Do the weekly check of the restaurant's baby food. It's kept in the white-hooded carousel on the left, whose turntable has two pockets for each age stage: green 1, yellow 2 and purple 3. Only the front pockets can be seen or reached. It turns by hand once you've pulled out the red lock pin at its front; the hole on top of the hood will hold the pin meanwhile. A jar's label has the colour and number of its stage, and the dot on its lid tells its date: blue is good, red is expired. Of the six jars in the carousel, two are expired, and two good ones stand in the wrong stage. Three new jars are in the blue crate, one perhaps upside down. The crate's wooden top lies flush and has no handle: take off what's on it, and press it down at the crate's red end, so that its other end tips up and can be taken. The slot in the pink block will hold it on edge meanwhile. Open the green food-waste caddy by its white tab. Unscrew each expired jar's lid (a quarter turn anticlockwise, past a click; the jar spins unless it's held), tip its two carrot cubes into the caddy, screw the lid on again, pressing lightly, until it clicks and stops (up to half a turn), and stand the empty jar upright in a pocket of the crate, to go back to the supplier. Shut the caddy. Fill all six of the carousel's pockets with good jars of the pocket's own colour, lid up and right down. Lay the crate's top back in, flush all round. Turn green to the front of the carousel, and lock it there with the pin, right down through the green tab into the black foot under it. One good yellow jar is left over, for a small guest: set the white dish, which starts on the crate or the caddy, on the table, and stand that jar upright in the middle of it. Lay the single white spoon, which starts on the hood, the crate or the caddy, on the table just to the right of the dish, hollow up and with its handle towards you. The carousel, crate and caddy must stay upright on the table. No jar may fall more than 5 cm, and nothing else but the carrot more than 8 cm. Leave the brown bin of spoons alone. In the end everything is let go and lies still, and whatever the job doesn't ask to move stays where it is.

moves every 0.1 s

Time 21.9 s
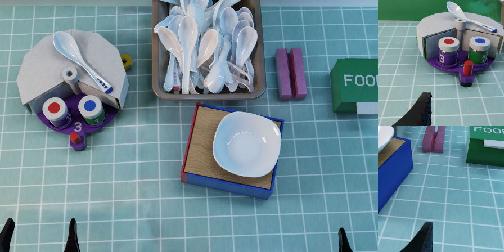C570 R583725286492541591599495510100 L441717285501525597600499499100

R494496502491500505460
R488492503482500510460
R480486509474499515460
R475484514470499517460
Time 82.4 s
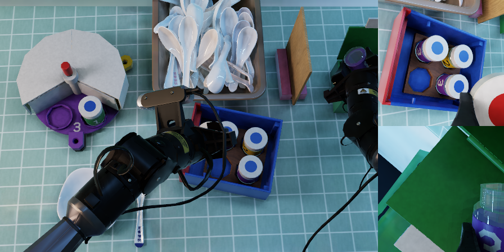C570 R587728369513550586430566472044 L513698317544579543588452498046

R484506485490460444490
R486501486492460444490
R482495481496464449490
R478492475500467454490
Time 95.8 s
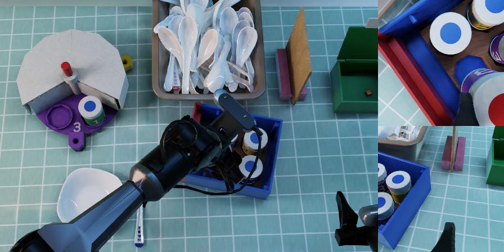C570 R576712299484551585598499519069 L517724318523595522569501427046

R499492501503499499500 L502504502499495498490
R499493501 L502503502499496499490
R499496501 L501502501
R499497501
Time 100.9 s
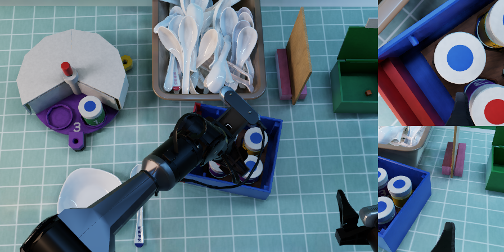C570 R575710300484549586598498520069 L520733325525594524567501426052

L508492535502507497500
L506496526501505497500
L504496515501503498500
L503495509
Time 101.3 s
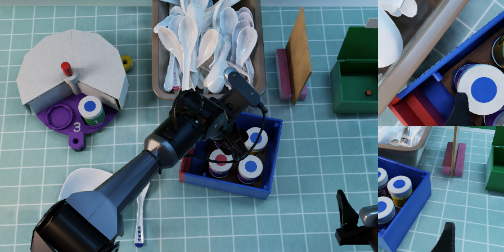C570 R575710300484549586598498520069 L521733332527594522563500422052

L502495506
L501495505
L501495505
L501496505
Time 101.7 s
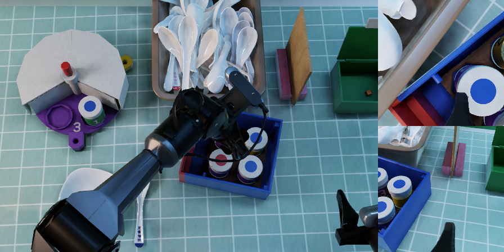C570 R575710300484549586598498520069 L522732333527594522562500422052

L502496504
L501498503
L500499502
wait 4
L500510501
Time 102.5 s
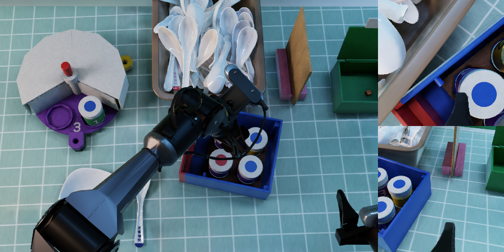C570 R575710300484549586598498520069 L522732334529593523563500422052

L500521502
L499528501
L499532500
L499528499
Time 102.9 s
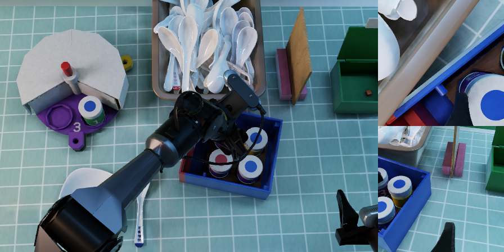C570 R575710300484549586598498520069 L522739334529593523563500422052

L499522499
L499514499
L499507499
L499504499
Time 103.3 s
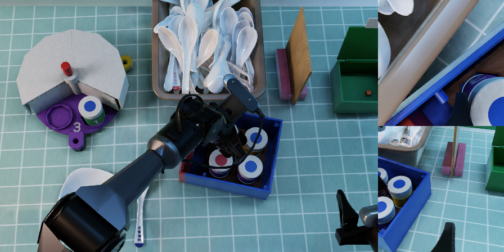C570 R575710300484549586598498520069 L522743334529593524563500422052

L498503498
L498503498
L498504498
L499503498500500500460
L499502499500500499460
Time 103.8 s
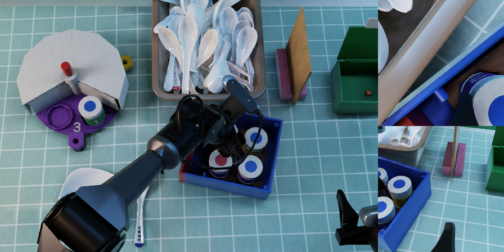C570 R575710300484549586598498520069 L522744334529593523563500422047

L499501499500500500460
L500501499500500500460
L500501500500500500460
L499482499
